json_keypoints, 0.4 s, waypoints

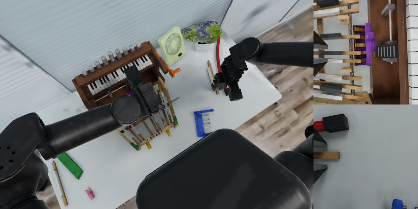R 305 -434 18, 0 1 -100, 38 93 1, 28. L 382 -46 156, 25 -1 -97, -4 -100 0, 15. Camera 163 28 848, 26 -16 -95, -52 -85 0
{"right": {"points": [305.6, -435.0, 138.0, 296.1, -456.2, 17.8, 314.3, -411.6, 18.2]}, "left": {"points": [352.1, -44.4, 272.5, 381.6, -63.4, 156.4, 383.1, -28.4, 156.3]}}

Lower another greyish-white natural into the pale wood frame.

{"right": {"points": [304.5, -434.9, 136.0, 295.5, -455.1, 15.9, 312.6, -412.9, 16.1]}, "left": {"points": [351.3, -43.9, 273.3, 381.4, -62.3, 157.3, 382.8, -28.4, 157.3]}}
